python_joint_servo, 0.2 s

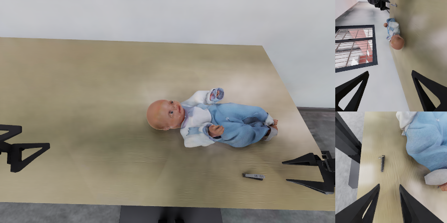R joints 56 63 -31 -112 -19 64 -2, 249 -340 50, 13 68 -72, 98 -19 0, 44. L joints 23 -103 -88 114 -40 54 25, 303 321 190, 43 -88 -22, -4 23 -97, 99. Torso joints 100. Base. Camera 217 24 465, 50 -1 -87, -1 -100 1
right.servo_j([0.978, 1.093, -0.549, -1.952, -0.338, 1.125, -0.036])
right.gripper.move(0.044)
left.servo_j([0.402, -1.806, -1.537, 1.984, -0.690, 0.944, 0.432])
left.gripper.move(0.099)
torso.move(0.100)
base.move(0.000, 0.000, 0.000)

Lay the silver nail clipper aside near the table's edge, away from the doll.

right.servo_j([0.994, 1.073, -0.549, -1.988, -0.346, 1.113, -0.009])
right.gripper.move(0.046)
